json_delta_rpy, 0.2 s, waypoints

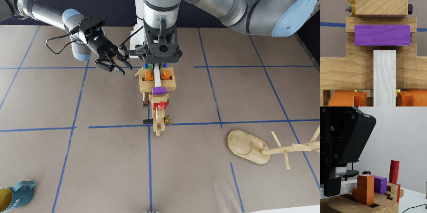R 464 -83 299, 71 69 -14, 70 -72 0, 34. L 483 29 335, -9 -2 -100, 4 -100 2, 18. Camera 807 5 703, -41 7 -91, 6 100 5

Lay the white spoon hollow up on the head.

{"right": {"position": {"x": 0.0, "y": 0.0, "z": 0.2}, "grip": 0.39}, "left": {"position": {"x": 0.6, "y": 0.9, "z": -6.1}, "rotation": {"roll": 0.2, "pitch": 0.1, "yaw": 0.1}, "grip": 0.00}}
